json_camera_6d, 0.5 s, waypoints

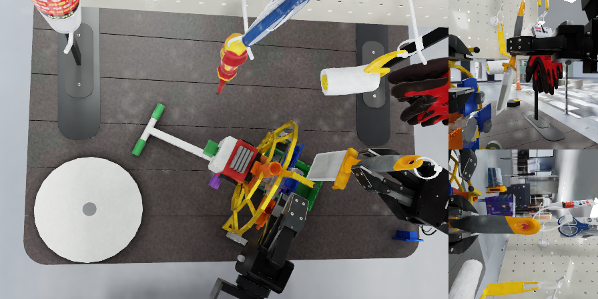R 201 20 644, -87 -47 -16, 44 -87 19, 20. L 98 79 671, 44 -88 19, -20 11 97, 37. Camera 856, 19 -11 -98
{"right": {"position": [0.201, 0.020, 0.644], "rotation": [0.228, -0.095, -0.969, 0.445, -0.875, 0.191], "gripper": 0.020}, "left": {"position": [0.098, 0.079, 0.671], "rotation": [0.874, 0.470, 0.126, -0.202, 0.115, 0.973], "gripper": 0.037}}

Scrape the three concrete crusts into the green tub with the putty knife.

{"right": {"position": [0.201, 0.020, 0.644], "rotation": [0.229, -0.097, -0.969, 0.445, -0.875, 0.193], "gripper": 0.000}, "left": {"position": [0.061, 0.143, 0.680], "rotation": [0.876, 0.466, 0.120, -0.196, 0.118, 0.973], "gripper": 0.054}}
